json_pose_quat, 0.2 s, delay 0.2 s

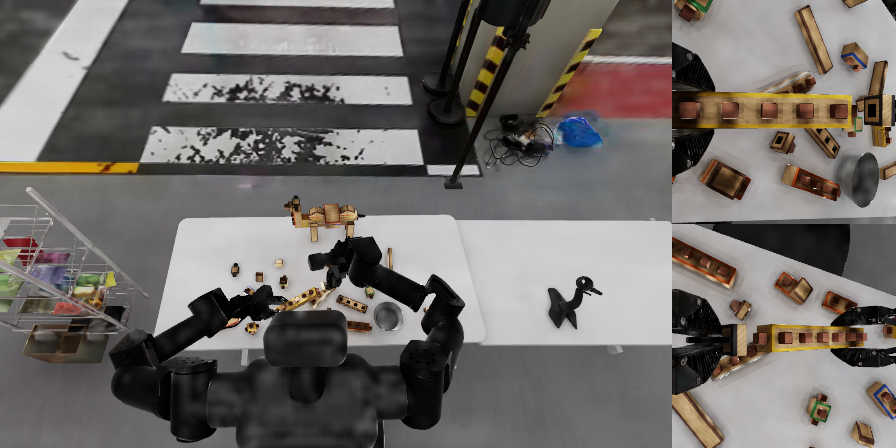R 430 -64 194, -7 25 -97, 96 28 0, 5. L 377 112 80, 21 -68 -71, -96 -29 -1, 31. Camera -94 -38 1429, 53 -4 -85, -4 -100 2
{"right": {"position": [0.430, -0.064, 0.194], "rotation": [0.103, -0.597, -0.792, -0.078], "gripper": 0.005}, "left": {"position": [0.377, 0.112, 0.080], "rotation": [0.226, 0.740, -0.553, 0.309], "gripper": 0.031}}

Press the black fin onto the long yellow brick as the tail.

{"right": {"position": [0.426, -0.054, 0.186], "rotation": [0.104, -0.593, -0.794, -0.081], "gripper": 0.000}, "left": {"rotation": [0.226, 0.741, -0.552, 0.309], "gripper": 0.016}}
